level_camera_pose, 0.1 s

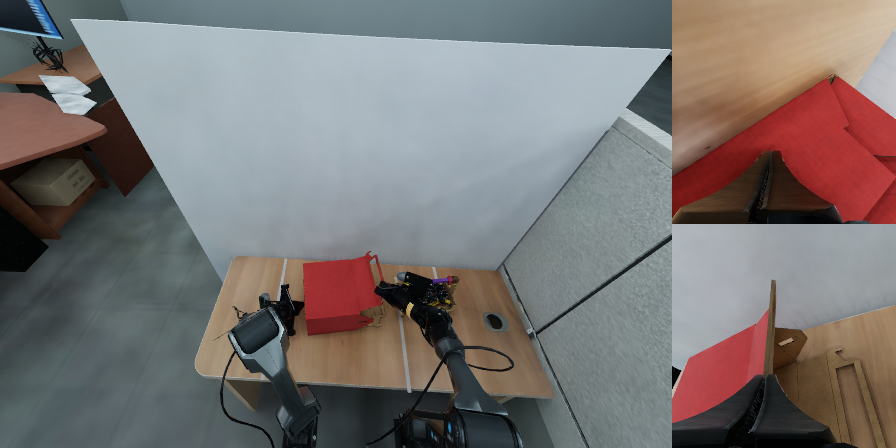R 168 737 447, -42 46 78, 82 56 11, 2. L -94 882 456, 57 55 61, -17 -65 74, 0. Camera 924, 2 72 69, 100 -3 0
R542684362458546578582556511002 L477720364557555561483435574000

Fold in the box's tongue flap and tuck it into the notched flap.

R542684361457546578582557511000 L482717365562549562482433572000
